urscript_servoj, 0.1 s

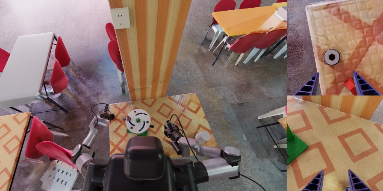R joints -26 -85 64 -140 13 45 -12, 352 -210 216, 75 29 -60, 45 -88 13, 37. L joints -26 43 -23 -79 35 52 68, 491 323 70, 54 -2 -84, -3 -100 1, 53. Camera 37 -32 1314, 48 2 -88, 0 -100 -2
servoj([-0.4459, -1.4821, 1.1189, -2.4483, 0.2342, 0.7878, -0.2073]) # right
rq_move(164) # right
servoj([-0.4504, 0.7507, -0.4093, -1.3784, 0.6168, 0.9000, 1.1947]) # left
rq_move(123) # left

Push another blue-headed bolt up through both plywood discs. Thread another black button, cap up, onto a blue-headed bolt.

servoj([-0.3786, -1.4609, 1.1111, -2.4164, 0.3360, 0.7883, -0.1442]) # right
rq_move(163) # right
servoj([-0.5001, 0.7331, -0.4192, -1.2975, 0.6321, 0.9201, 1.2054]) # left
rq_move(121) # left
